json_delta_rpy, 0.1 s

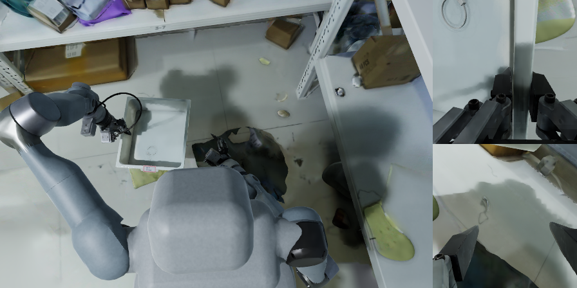R 437 -4 181, 79 46 -41, 61 -63 48, 75. L 465 303 258, -4 -32 -95, 13 94 -32, 12. Camera -40 -23 1554, 32 -1 -95, -7 -100 -1

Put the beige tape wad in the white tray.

{"right": {"position": {"x": 12.7, "y": -24.0, "z": 2.1}, "rotation": {"roll": 3.0, "pitch": 1.9, "yaw": -5.3}}, "left": {"position": {"x": -2.9, "y": -18.6, "z": -0.7}, "rotation": {"roll": 0.4, "pitch": 0.0, "yaw": 0.7}, "grip": 0.00}}
